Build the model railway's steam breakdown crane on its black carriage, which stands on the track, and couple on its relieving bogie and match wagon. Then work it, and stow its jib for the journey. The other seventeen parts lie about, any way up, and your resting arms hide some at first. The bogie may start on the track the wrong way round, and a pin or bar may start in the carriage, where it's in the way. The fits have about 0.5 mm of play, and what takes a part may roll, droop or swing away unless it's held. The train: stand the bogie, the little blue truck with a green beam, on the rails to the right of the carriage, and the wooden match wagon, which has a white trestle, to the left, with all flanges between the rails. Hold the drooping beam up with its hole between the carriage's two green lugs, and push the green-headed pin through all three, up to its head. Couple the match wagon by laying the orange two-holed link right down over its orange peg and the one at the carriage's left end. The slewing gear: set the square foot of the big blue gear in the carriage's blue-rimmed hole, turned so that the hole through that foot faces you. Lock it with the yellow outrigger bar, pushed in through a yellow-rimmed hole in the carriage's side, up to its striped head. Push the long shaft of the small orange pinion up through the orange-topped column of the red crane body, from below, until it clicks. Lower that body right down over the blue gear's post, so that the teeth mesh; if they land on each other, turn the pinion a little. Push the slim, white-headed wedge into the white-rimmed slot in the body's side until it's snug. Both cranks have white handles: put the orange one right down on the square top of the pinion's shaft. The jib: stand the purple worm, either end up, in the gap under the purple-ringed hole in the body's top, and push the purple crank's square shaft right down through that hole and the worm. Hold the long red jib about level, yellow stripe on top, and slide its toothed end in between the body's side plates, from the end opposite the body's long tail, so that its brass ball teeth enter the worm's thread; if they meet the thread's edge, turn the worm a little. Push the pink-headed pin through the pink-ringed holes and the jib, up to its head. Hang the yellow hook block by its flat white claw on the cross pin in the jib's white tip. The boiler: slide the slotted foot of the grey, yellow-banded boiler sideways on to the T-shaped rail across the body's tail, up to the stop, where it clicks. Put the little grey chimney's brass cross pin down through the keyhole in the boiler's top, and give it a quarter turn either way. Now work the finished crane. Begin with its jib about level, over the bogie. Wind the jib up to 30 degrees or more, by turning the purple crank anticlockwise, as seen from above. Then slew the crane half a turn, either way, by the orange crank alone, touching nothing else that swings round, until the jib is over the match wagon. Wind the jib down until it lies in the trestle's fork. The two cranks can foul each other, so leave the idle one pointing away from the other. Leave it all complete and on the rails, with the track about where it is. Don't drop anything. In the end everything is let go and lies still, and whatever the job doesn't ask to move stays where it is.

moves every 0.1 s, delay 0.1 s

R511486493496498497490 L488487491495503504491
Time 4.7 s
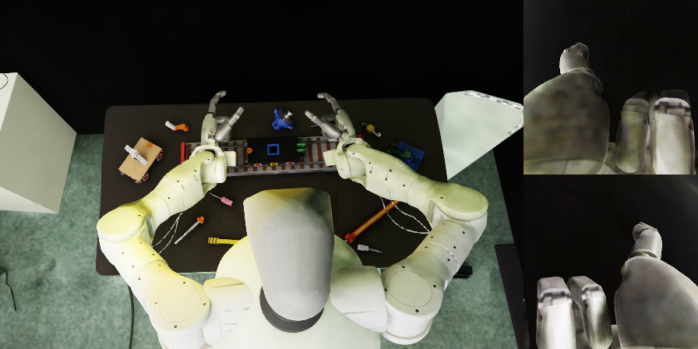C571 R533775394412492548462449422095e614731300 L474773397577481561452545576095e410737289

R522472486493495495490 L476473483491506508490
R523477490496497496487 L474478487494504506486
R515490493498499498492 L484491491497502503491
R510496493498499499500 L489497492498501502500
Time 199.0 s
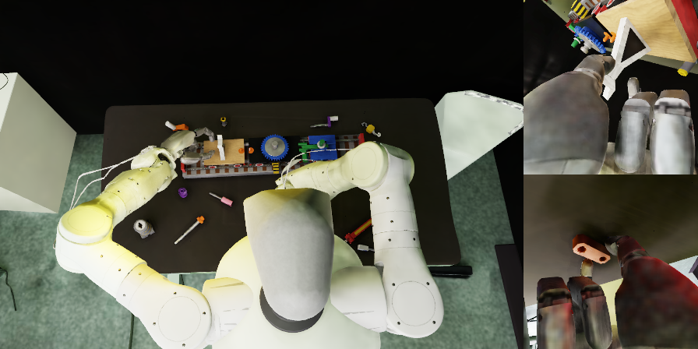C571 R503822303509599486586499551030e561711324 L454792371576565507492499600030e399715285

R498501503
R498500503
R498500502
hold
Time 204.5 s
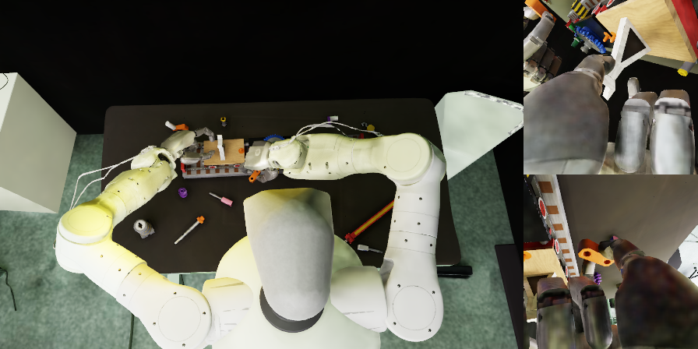C571 R489794349489599487577500436014e576700323 L454792371576565507492499600030e399715285

R496499513500508500490
R496498513500507500490
R496498513500508500490
R497499512500509500490
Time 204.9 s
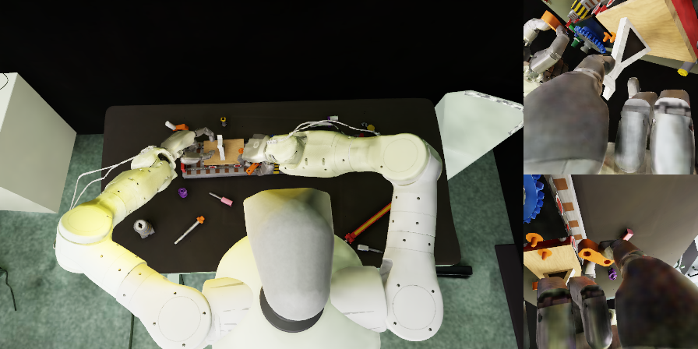C571 R487793354487599489569501427014e574701323 L454792371576565507492499600030e399715285

R497500512500508500490
R496500513499508499490
R497499510499507499490
R497500510500507500490
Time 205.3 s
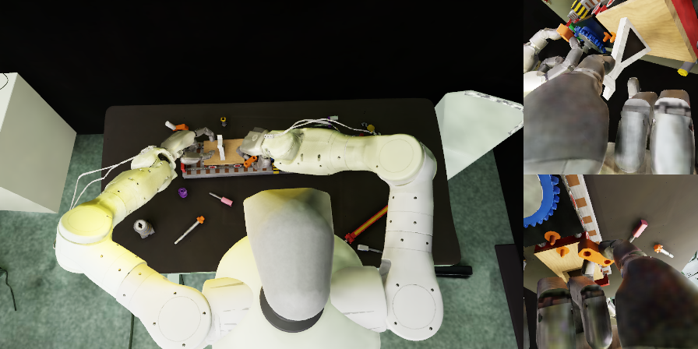C571 R485793359486599490560500420014e572702323 L454792371576565507492499600030e399715285

R496501512500509500490
R496501512500510500490
R496501511500509500490
R498501506500505500490
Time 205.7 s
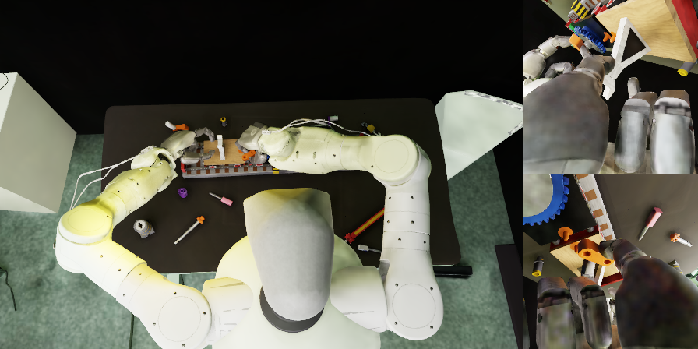C571 R484793365485599492548500412014e570704324 L454792371576565507492499600031e399715285

R498501506500505500490
R498501508500507500490
R497502507500508500490
R497502507500507500490
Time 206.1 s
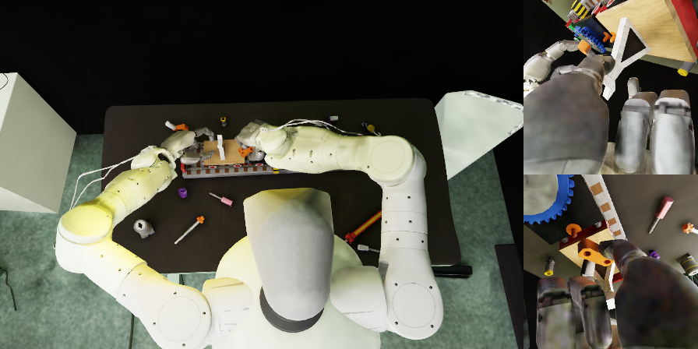C571 R483794367484599494539500408014e568706324 L454792371576565507492499600031e399715285

R498502506500506500490
R499501504500504500490
R499502503499505500490
R498503504500506500490
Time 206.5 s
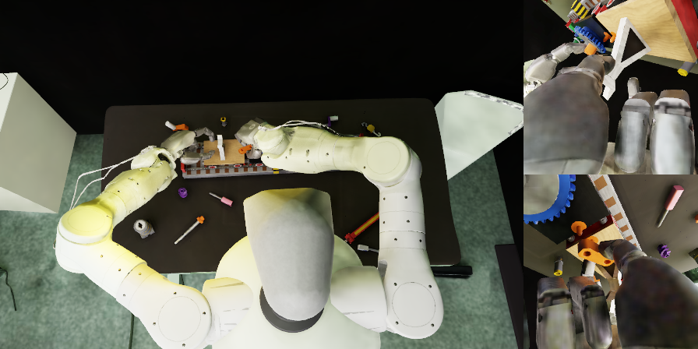C571 R482794370483598495532500405014e566707324 L454792371576565507492499600031e399715285

R498503503500506500490
R498502503500506500490
R499502504500505500490
R498502503500504500490
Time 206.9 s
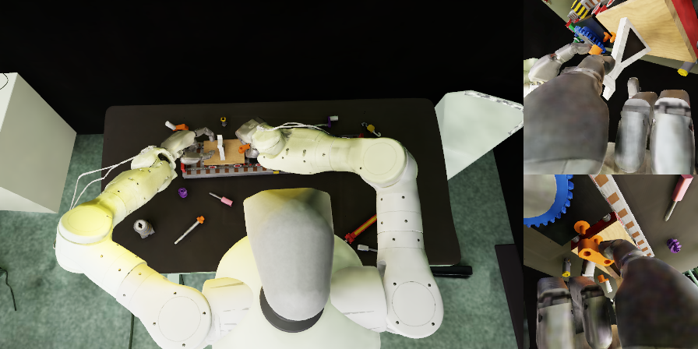C571 R482796371483599496524500403014e565709324 L454792371576565507492499600031e399715285

R498502503500504500490
R499502501
R499502501500503501490
R499503501500505501490
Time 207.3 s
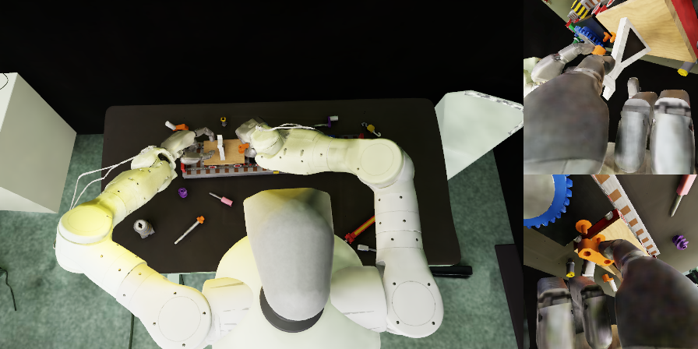C571 R481796372483598497519500402014e563710324 L454792371576565507492499600031e399715285

R499503501500505500490
R499503501500505500490
R499503501500505500490e492497500
R499504501500505500490e491496500
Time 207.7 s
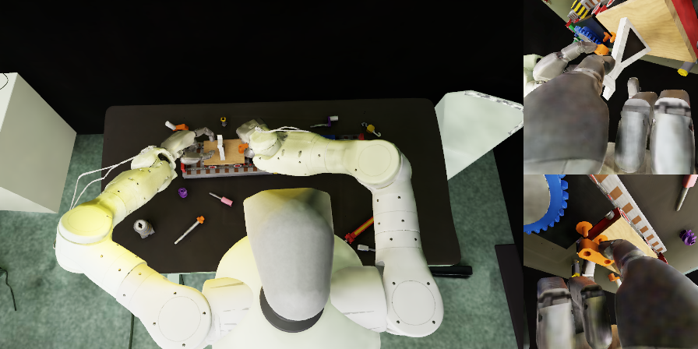C571 R481798372483598498511500401014e562711324 L454792371576565507492499600031e399715285

R499502502500505500490
R500503501500505500490
hold
hold
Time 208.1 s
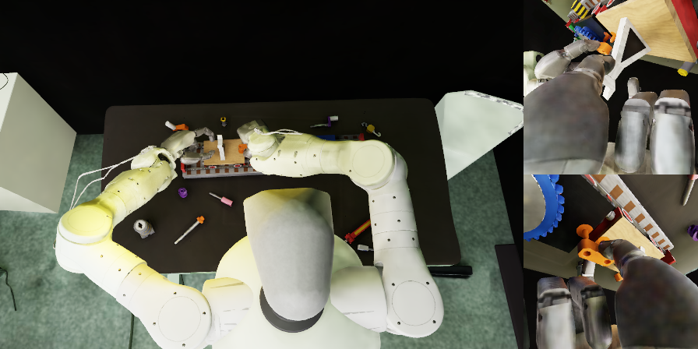C571 R481799373483598499505500400014e560710323 L454792371576565507492499600031e399715285

hold
hold
R500501500501501501490
R500503500502502501490
R500503500503502500490
